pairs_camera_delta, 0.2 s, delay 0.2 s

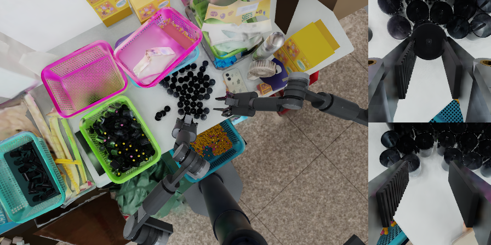R 149 -81 866, -52 -8 85, 20 -98 3, 39. L 16 -11 887, 8 -30 95, 97 25 0, 25. Camera 975, 0 -4 -100

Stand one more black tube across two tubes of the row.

R: position x=+0 y=+0 z=+0 grip=+1 | L: position x=-65 y=-24 z=+11 rotation rx=-0.8 ry=+0.2 rz=+13.0 grip=-3
